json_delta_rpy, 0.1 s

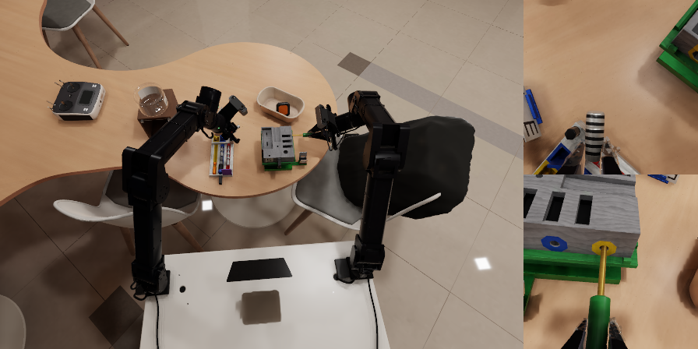R 459 -219 77, 8 84 -54, 100 -4 8, 14. L 485 61 97, 35 -41 -84, -81 -58 -6, 11. Camera -139 -7 927, 47 -2 -88, -7 -100 -1

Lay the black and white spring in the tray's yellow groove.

{"right": {"grip": 0.00}, "left": {"position": {"x": -3.7, "y": 5.4, "z": -2.0}, "rotation": {"roll": -0.4, "pitch": 0.6, "yaw": 3.9}, "grip": 0.08}}
